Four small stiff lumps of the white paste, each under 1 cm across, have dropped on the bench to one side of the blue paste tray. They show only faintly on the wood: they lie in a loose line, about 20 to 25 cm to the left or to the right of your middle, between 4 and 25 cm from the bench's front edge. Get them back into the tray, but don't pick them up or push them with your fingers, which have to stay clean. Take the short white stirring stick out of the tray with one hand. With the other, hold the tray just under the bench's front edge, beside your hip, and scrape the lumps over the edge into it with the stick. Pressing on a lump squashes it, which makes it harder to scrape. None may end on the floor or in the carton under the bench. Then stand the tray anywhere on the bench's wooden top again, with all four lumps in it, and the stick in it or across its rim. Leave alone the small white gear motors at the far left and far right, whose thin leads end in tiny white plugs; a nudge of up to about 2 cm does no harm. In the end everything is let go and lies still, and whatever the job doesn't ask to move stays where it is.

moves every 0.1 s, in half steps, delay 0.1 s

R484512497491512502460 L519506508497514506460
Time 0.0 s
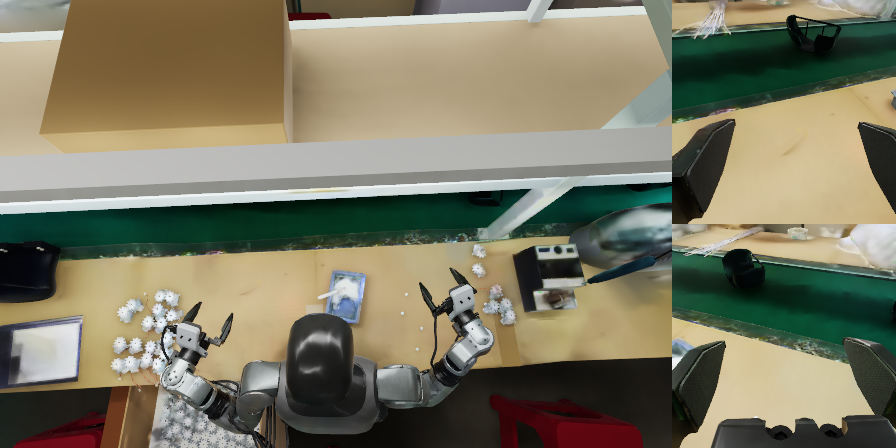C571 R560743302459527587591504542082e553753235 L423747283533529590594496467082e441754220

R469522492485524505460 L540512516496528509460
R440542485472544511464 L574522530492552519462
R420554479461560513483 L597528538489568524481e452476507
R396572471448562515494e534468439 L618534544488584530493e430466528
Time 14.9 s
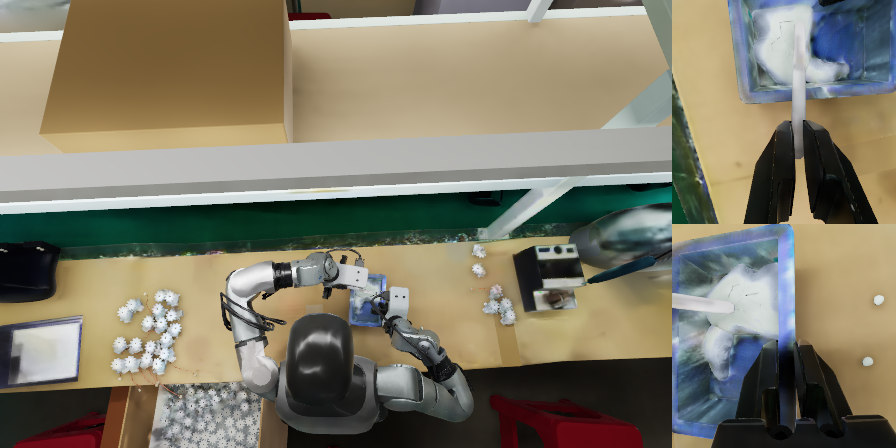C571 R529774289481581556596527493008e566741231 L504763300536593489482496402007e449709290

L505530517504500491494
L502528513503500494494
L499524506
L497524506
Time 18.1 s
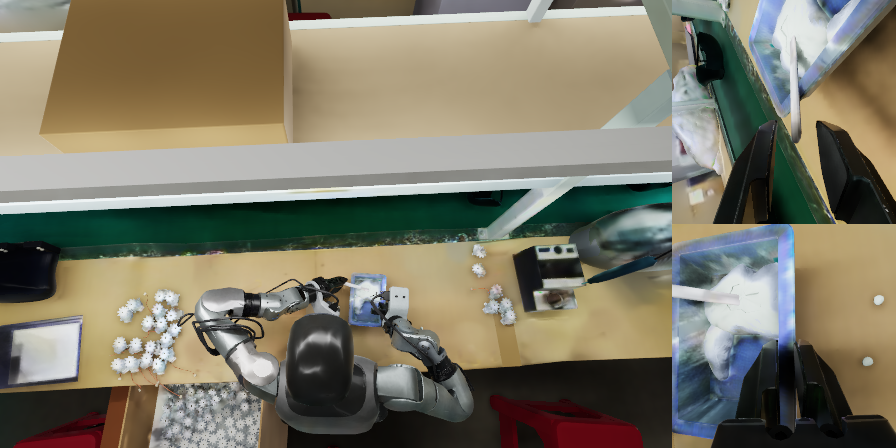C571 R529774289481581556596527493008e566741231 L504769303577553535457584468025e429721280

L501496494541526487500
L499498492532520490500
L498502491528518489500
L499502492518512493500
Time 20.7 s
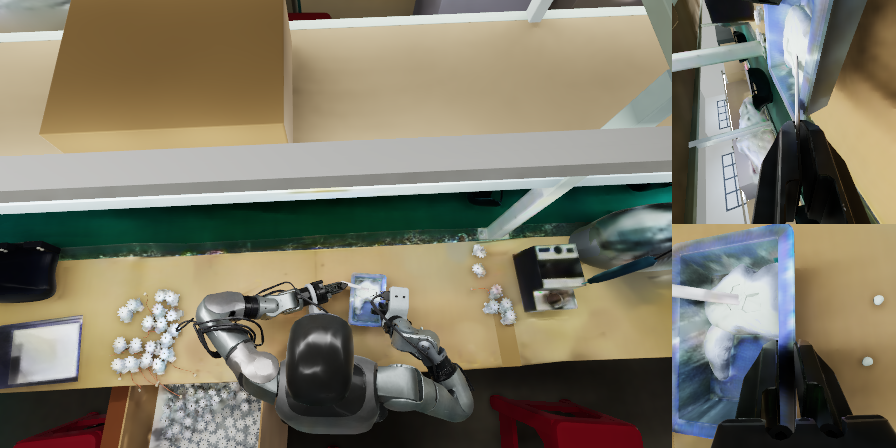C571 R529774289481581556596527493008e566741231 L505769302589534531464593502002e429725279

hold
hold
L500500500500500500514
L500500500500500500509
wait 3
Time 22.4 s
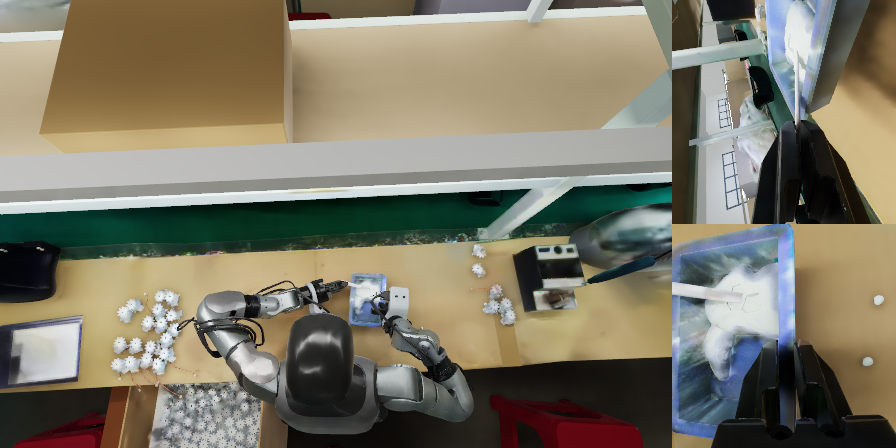C571 R529774289481581556596527493008e566741231 L506769303589533532464593502002e429725279

hold
hold
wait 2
L500478500
L500456500
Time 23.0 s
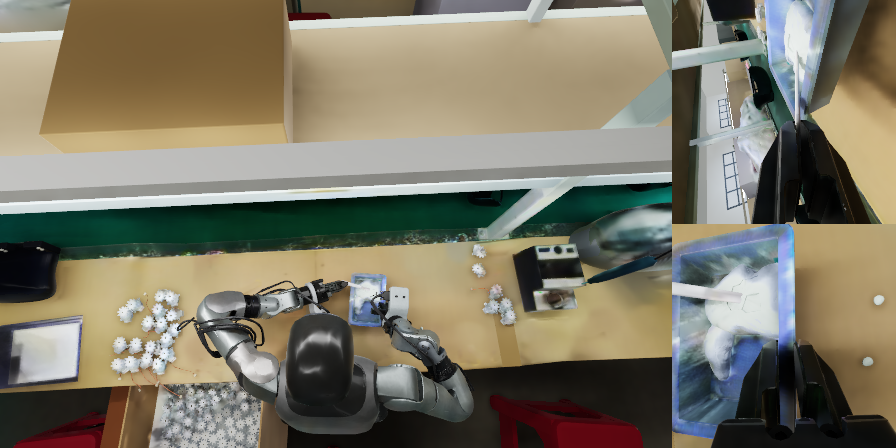C571 R529774289481581556596527493008e566741231 L505768303589533532464593503002e429724279

L502442498488498500498
L505446497476494498498
L505464497452488497498
L505480497433482498498
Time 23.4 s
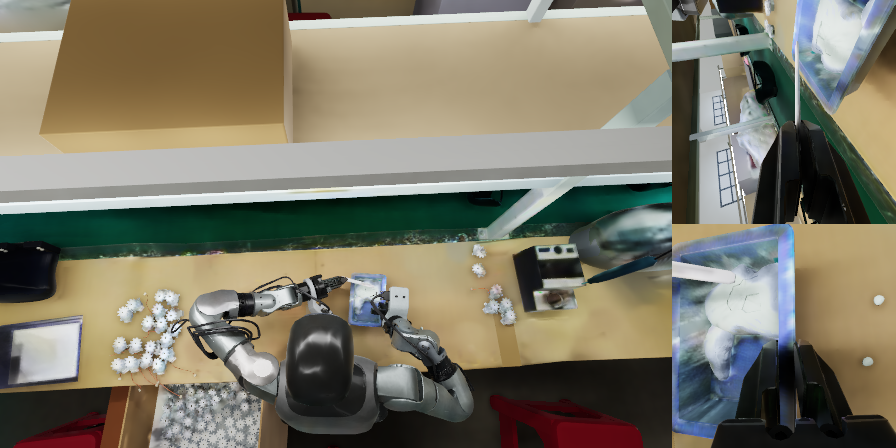C571 R529774289481581556596527493008e566741231 L505760304587536532463593495002e427719278

L504488499421478498498
L504490501415476497498
L501490504415474497498e500504500
L501490504415472497498e502508500
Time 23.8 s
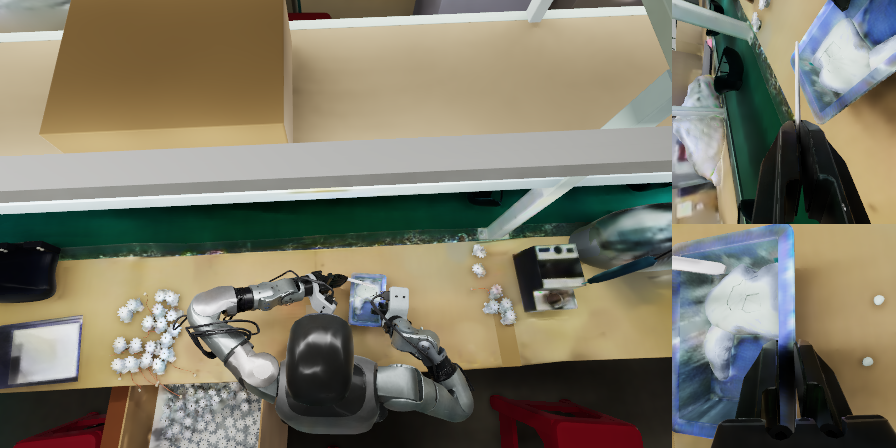C571 R529774289481581556596527493008e566741231 L505759304583550524467580450002e427716278

L505486505418474495498
L505484507418474495498
L505486507420474495498
L503486507423474496498
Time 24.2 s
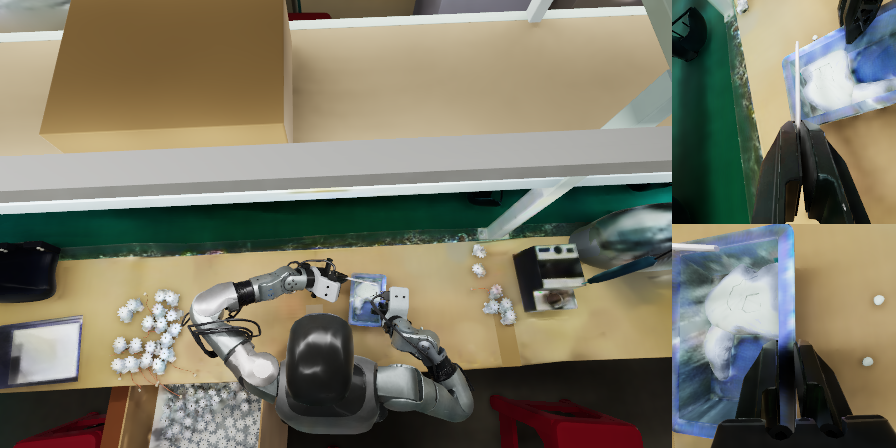C571 R529774289481581556596527493008e566741231 L505759304581558510478545414002e428717279

L503488507433478498498
L501488504443480498498
L501488504458486496498e509508506
L503488505468490496498e506510503
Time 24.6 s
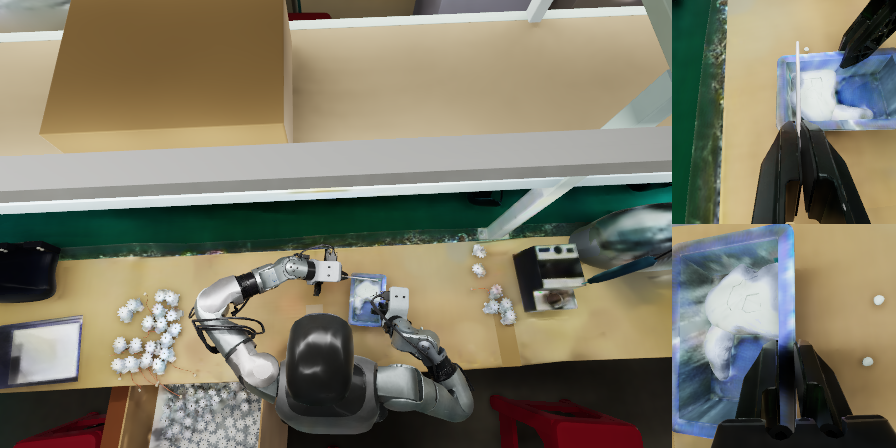C571 R529774289481581556596527493008e566741231 L505758305581559498491509401002e431716281

L505488505482494497498
L503486505492496497498
L502490502
L504490501
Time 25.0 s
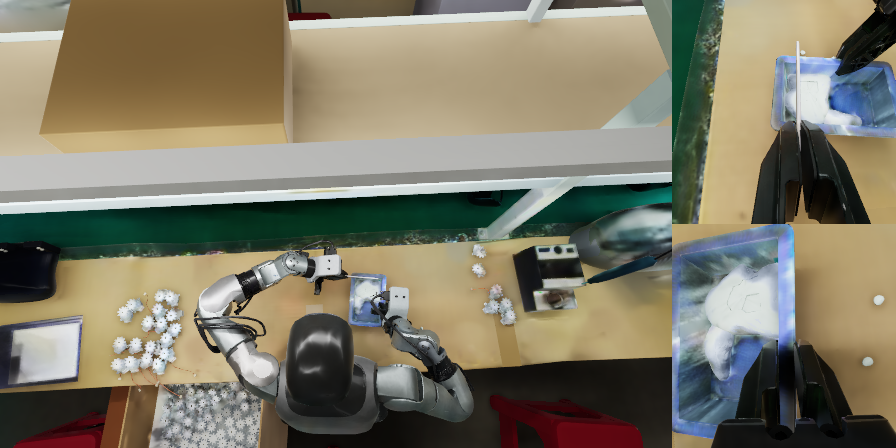C571 R529774289481581556596527493008e566741231 L505758305581559495494499400002e431718282

L504490501
L504490501
L502492502
L502494502
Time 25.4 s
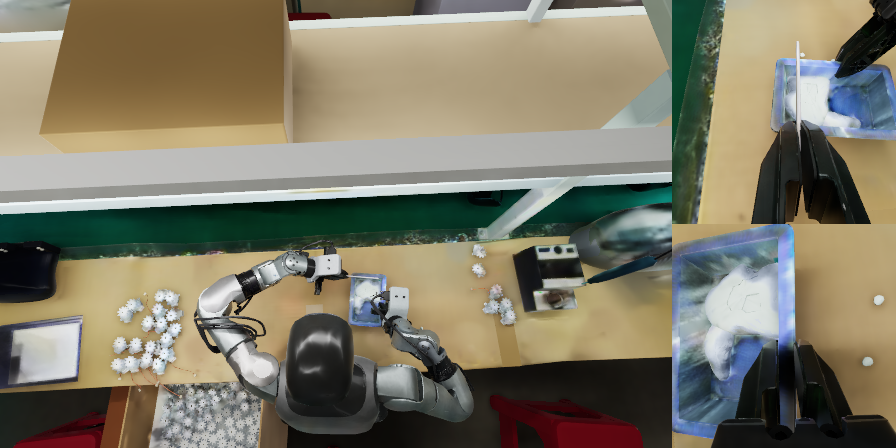C571 R529774289481581556596527493008e566741231 L505758305581558495495498400002e431718282

L502496502
hold
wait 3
R526500493500496500493
R549500487500492500493
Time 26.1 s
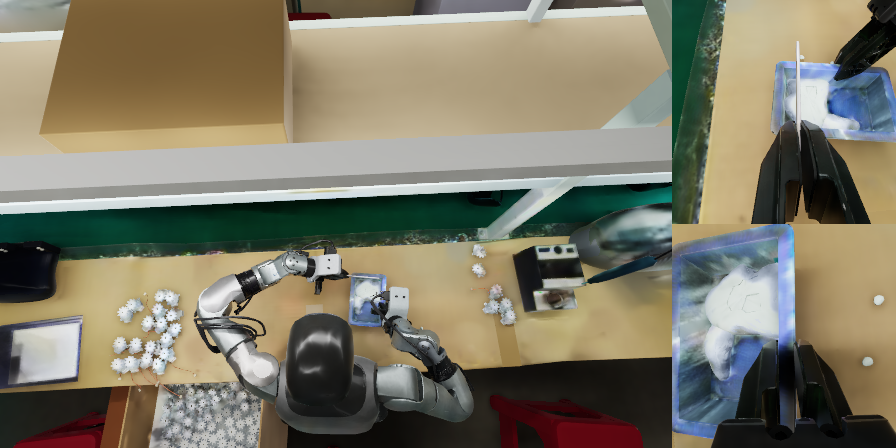C571 R529774289481581556596527494008e566739230 L506757305582557494494498400002e431718282

R596498477502488498493
R624492476504484501493
R651490467504482499493
R658486462505482497493
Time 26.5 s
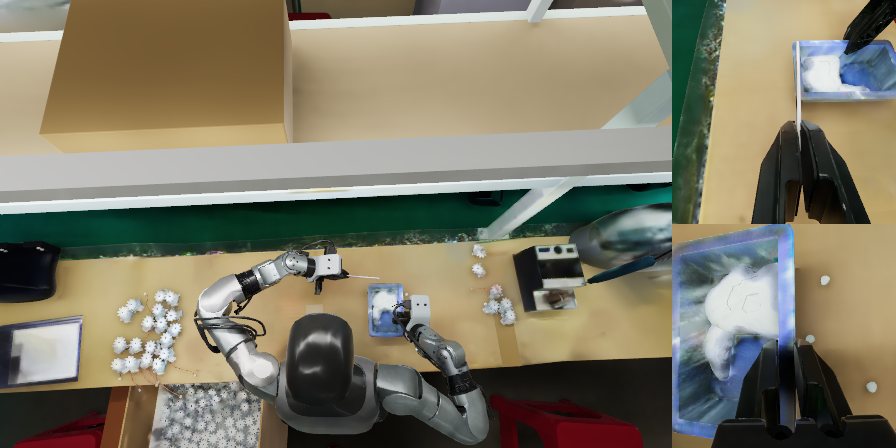C571 R545776282474582552596530501008e568729220 L506757305582557494494498400002e431718282

R645486433507484495493
R627488406505484495493
R577488380507486495493 L518518491500488500498
R542490363507488493493 L535536484500476500498
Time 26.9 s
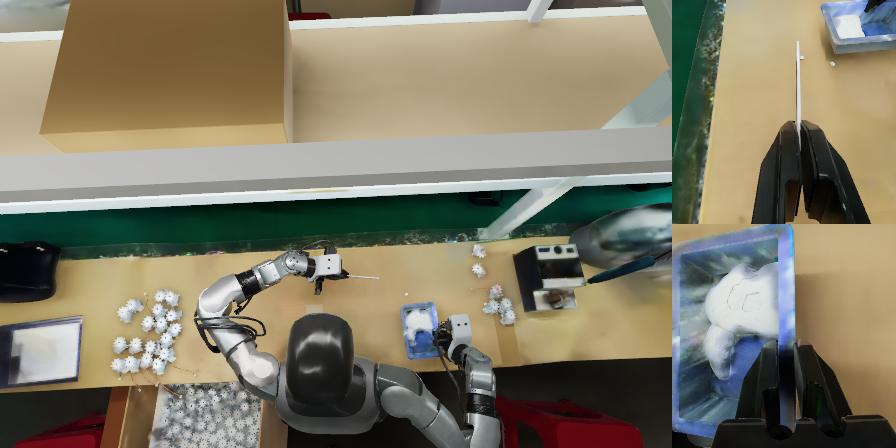C571 R567775267469581549595531510008e565718209 L506757305582557495495499400002e432719282

R505492354505492495493 L558562472500462500498
R490494356503492494493 L571576468500454500498
R480500366501494496493e411492451 L572578473500460500498
R482502375e421502465 L566570486500470502498
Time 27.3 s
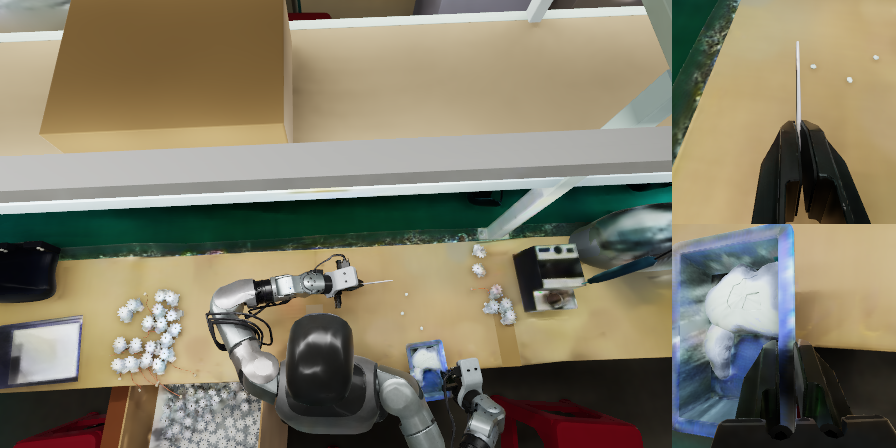C571 R567774242468580551595529513008e551712197 L518767300582555513517498401002e438727284

R482506387496504497493 L561564499501482504498
R484506389494510497493 L560560505503490505498e568556494
R480528409494512499493 L545552508505496505498e553544489
R482548423494510499493 L532544512506498503498
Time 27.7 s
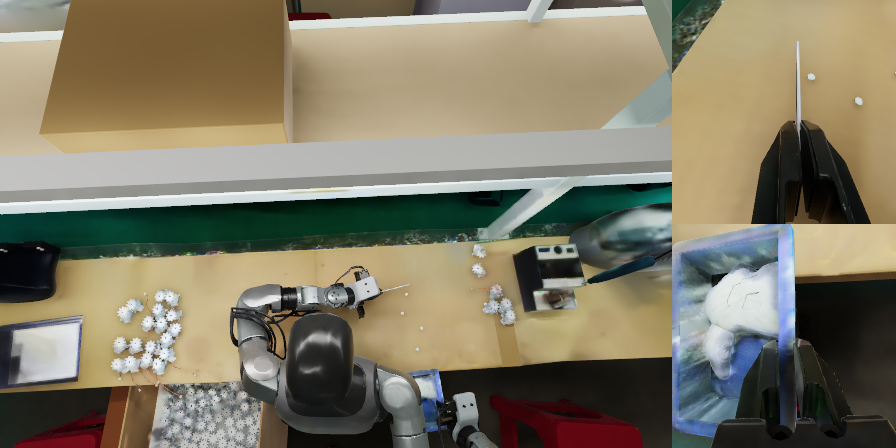C571 R563776225470579554595528511008e539714192 L531778298580556520526496404002e450738284

R483572450494506499493 L516532511
R484584465494504499493 L510530502
R485588473492502499493 L501530496
R485586471490504500493 L499528492
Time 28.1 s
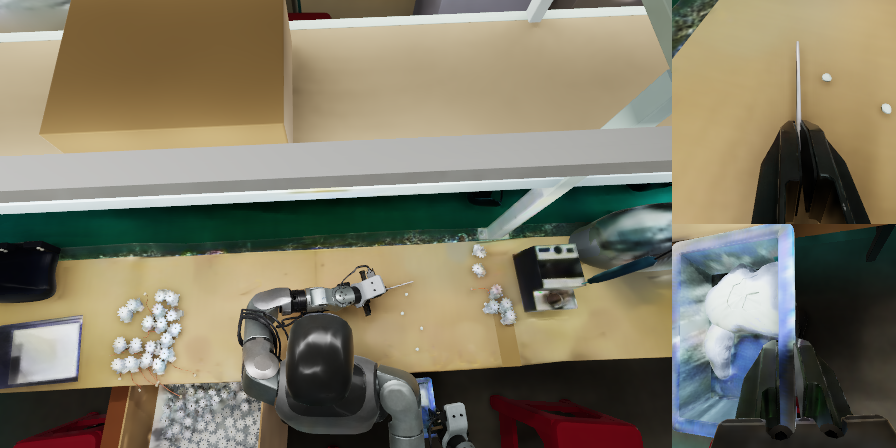C571 R560789221471578556596528510008e537723194 L534783301580556523529498404002e454742282

R487568471490504500493 L499528492
R489552472492504501493 L500528490
R493526472492502501493 L500522490
R495510473494504501493 L498518489
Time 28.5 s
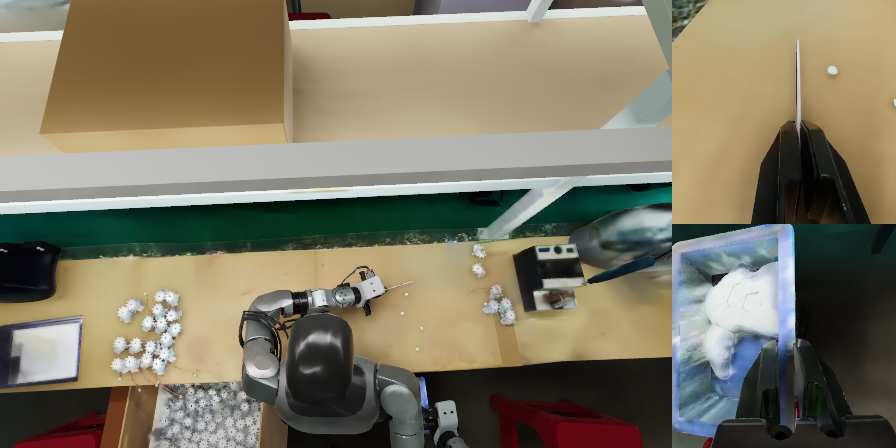C571 R559801221472579555596528509008e539732197 L534786301580555523529499404002e455743281

R496502475494502501493 L498516487499504506498
R498500479494502501493 L496514487499504506498
R497498481494502501493 L496514487
R497498481494502501493 L496514487
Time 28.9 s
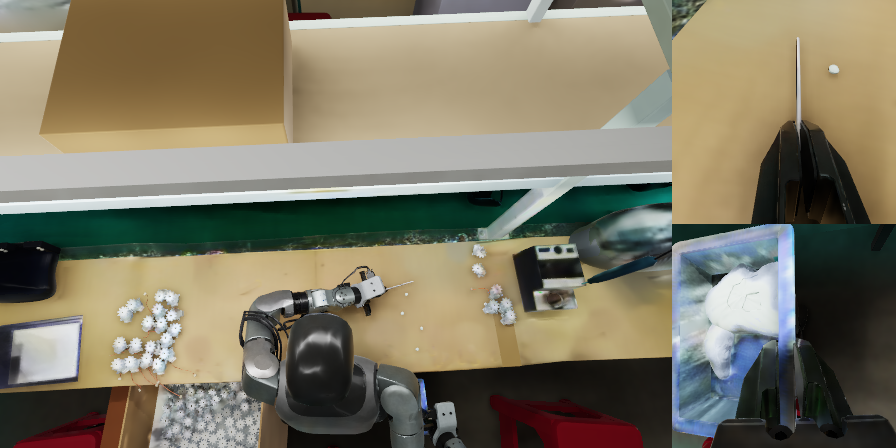C571 R558802220472579554596528509008e539732198 L534786301580555523529499404002e455743281

R499500486 L496512487
R498500489 L498510489
R499500492 L498508489
R499500494 L498508491
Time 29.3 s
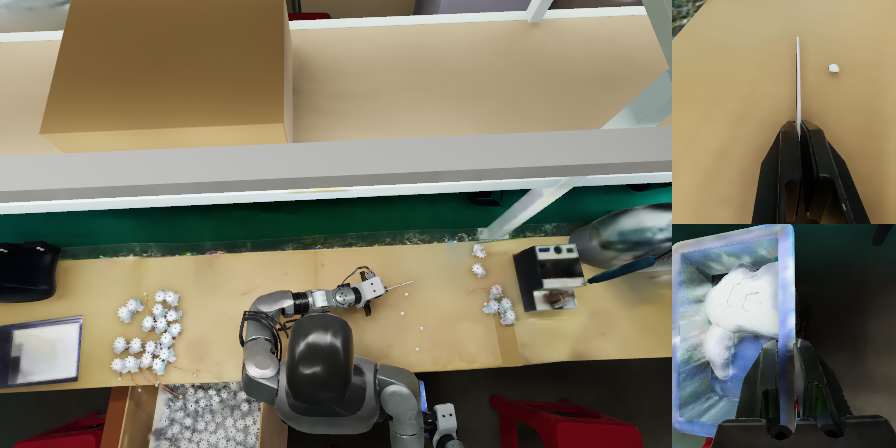C571 R558801218472580553596528508008e539732197 L534786301580555524529500404002e455743281

L499506492
L499506492
L499506492
L499506494
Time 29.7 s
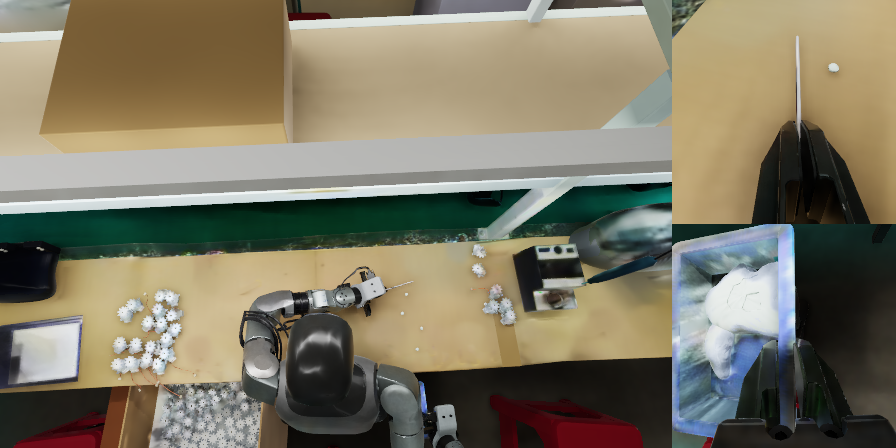C571 R558801218472580553596528508008e539732197 L534787301580555524529500404002e456743281

L499504496
L499504496
L499504496
L499504496
L499504496
L499502496
L499502496
L499504496
L499504496
L498502498
R499500514 L502500490497500506498
R501500529 L503496482495500513498
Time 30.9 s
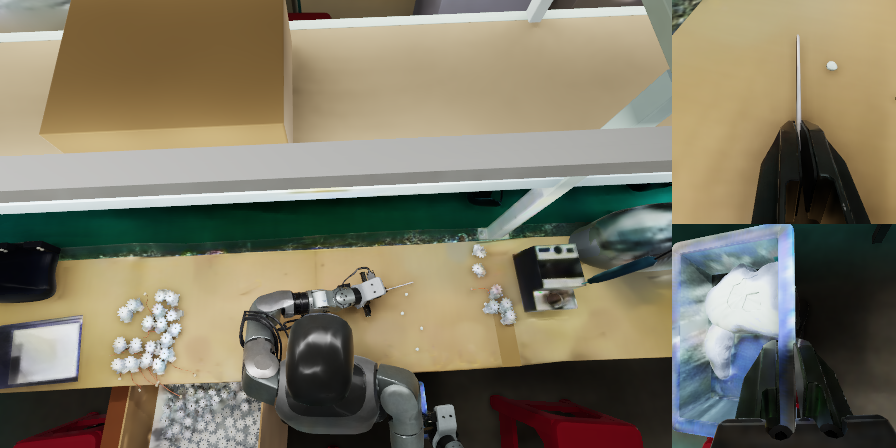C571 R558801218472580553596528508008e539732197 L534787301580556523528500404002e456743281

R498500542 L505498472494498513499
R498500546 L509498465492500509499
R498500546 L512498459493500505499
R498500546 L514498456493502503498
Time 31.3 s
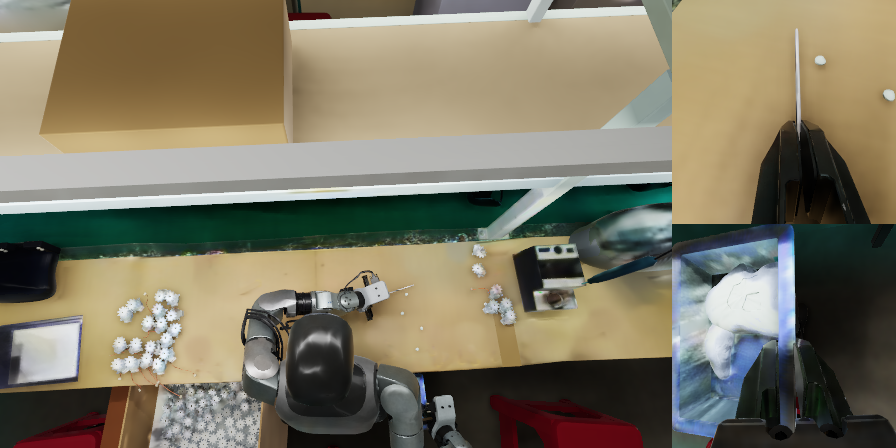C571 R558801224472580553596528507008e538731197 L535787297575562523529502404002e457743282

R498500546 L514498456
R500498547 L510496467498496502499
R500498545 L510496469
R500498545502498502493 L513496464
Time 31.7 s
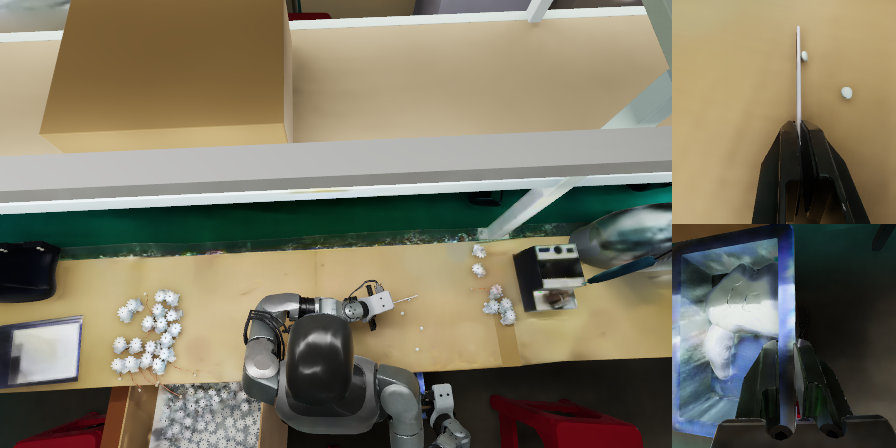C571 R558801230473581552596528506008e538731197 L537787290574564522528501404002e459744281

R500500531 L513498462498500502499
R500498520 L511498472
R501498514 L509498471498498502499
R502498513 L511498463
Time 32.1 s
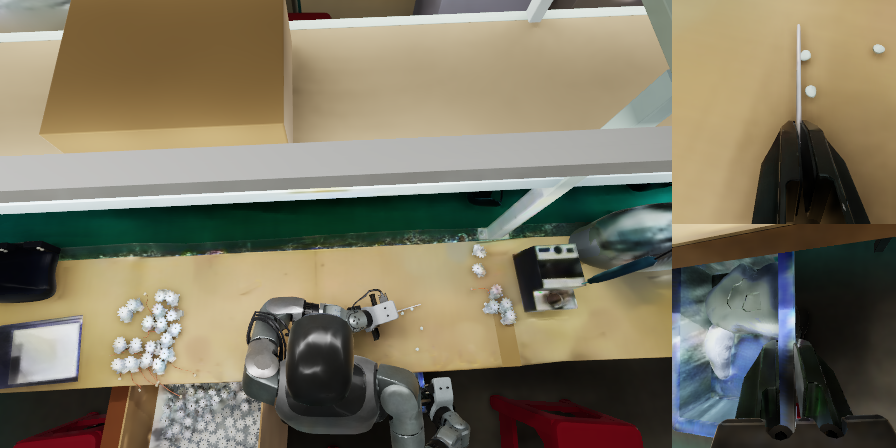C571 R558802233472581551595529507008e539732197 L539787283573565521527501404002e462746279

R502498513 L509496471496500501499e511514486
R502498513 L510498467495504503499
R500498510 L507498475495506503499
R501498506 L510498469494510501499
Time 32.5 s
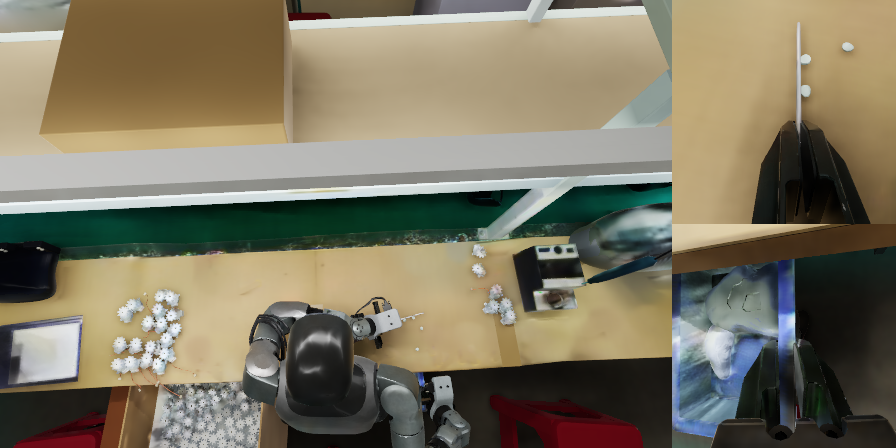C571 R558801234471581552595529507008e539732197 L540787278572567518525500403002e464747278

R499498504 L507498473492510501499
L507498475492512501499
L506498477492512501499
L507498475492512501499
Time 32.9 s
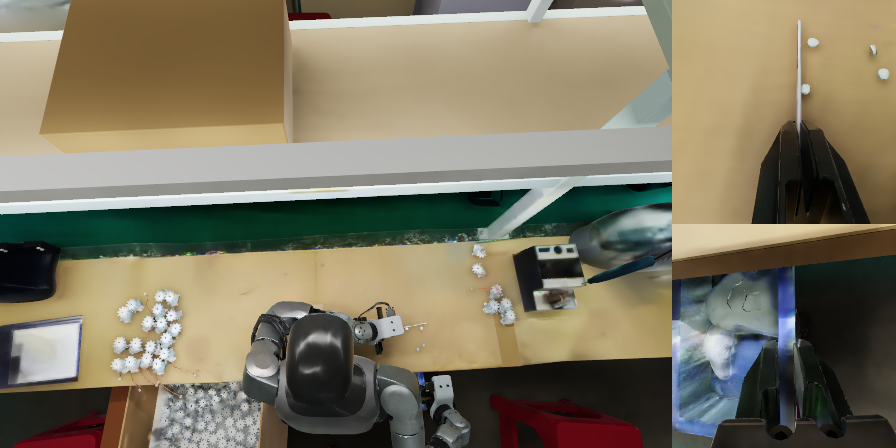C571 R558801235471580552595529508008e540732197 L541787273572568510516497401002e465747278

L507496475489514502499
L504496478491512502499
L504496476491514502499
L505496472490514500499
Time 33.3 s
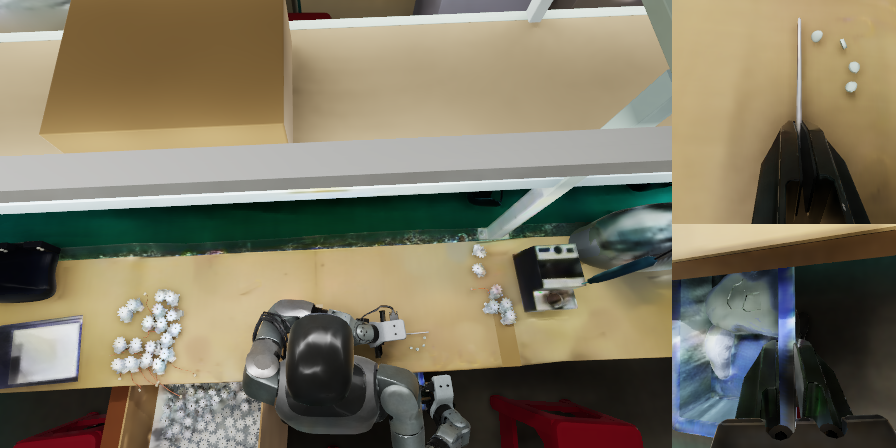C571 R558801235471580552595529508008e540732197 L542787268571570500506494400002e467746279

L504498480492514501499
L503496482492512501499
L503496484494512501499
L502496480493512503499
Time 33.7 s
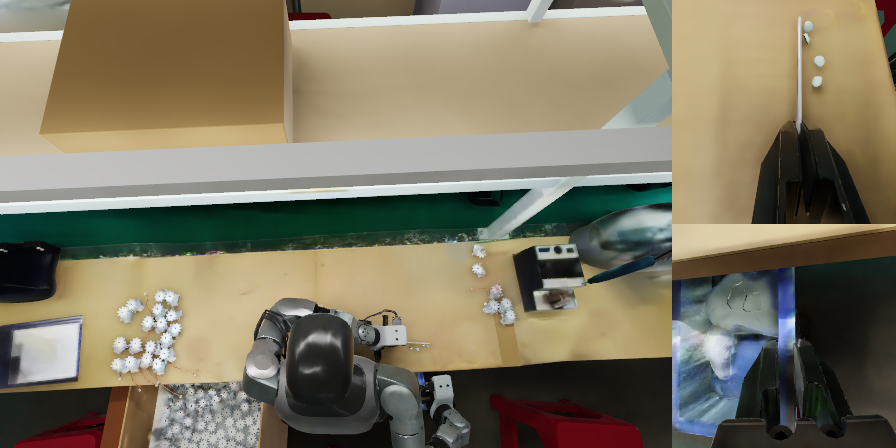C571 R558801235471580552595529508008e539732197 L542787263570571489496489401002e468744279

L502496478493514503499
L502496480493514503499
L502496480491514502499
L503496486494510501499
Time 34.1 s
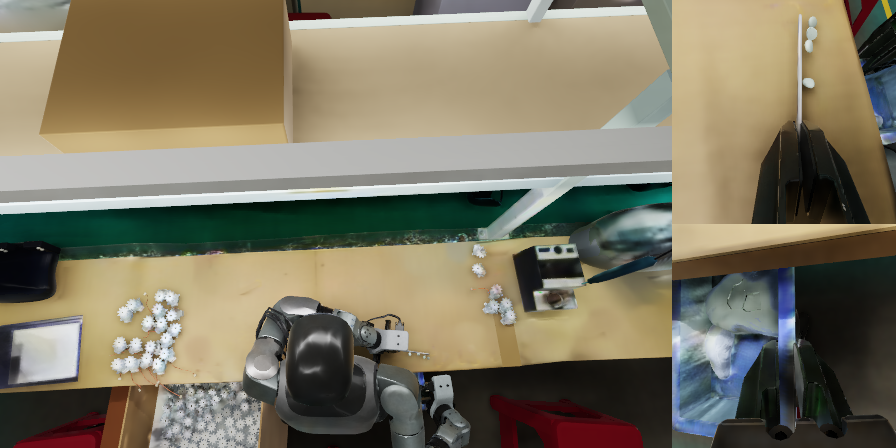C571 R558801235471580552595529508008e539732197 L541787259566572479485485402002e470743280

L503496492496506499499e503502496
L504496499
L504498509
L506498513
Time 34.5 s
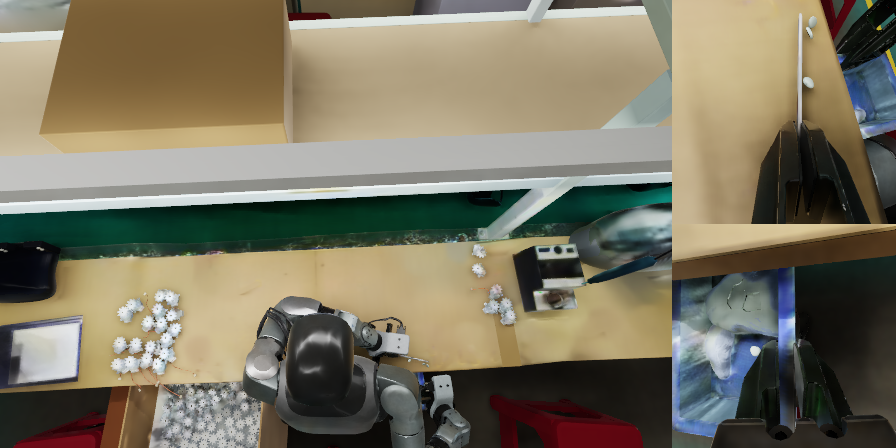C571 R558801235471580552595529508008e539732197 L541787255563572472479482404002e471743280

L506498513502494498498
L506498513502494498498
L506498513502494498498
L506498513502494498498
L506498513502494498498
L506498513502494498498
L506498513502494498498
L506498513502494498498
L506498513502494498498
R512500502 L512498512502494498498
R522500502 L516498513
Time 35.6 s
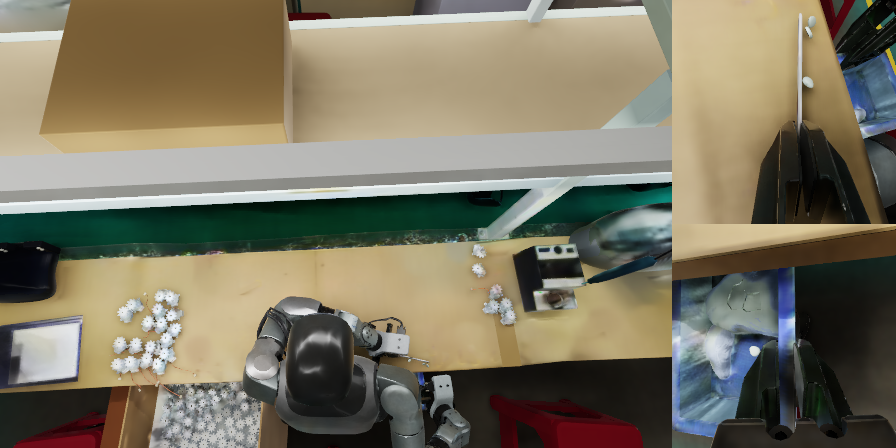C571 R558801235471580552595529508008e540732198 L541787255563572472479482404002e471743280

R530502502 L520500512502496498498
R533502500 L522498514
R532500502 L516500513502498498499
R530500503 L510500514502500498498
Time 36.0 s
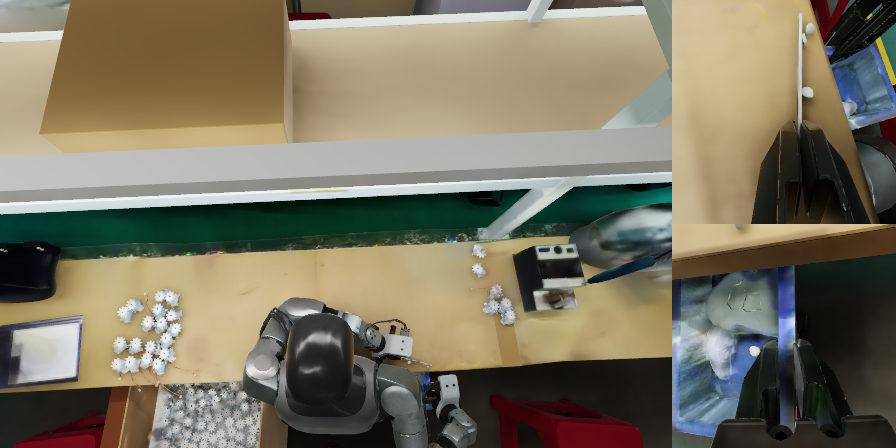C571 R562801235471580552595530507008e543733199 L543787254562572470477480405002e473742279

R520500502 L508498514502506498498
R510500502 L508498514502510498498
R504498503 L508498514502516500499
R504498503 L508498514500518500499
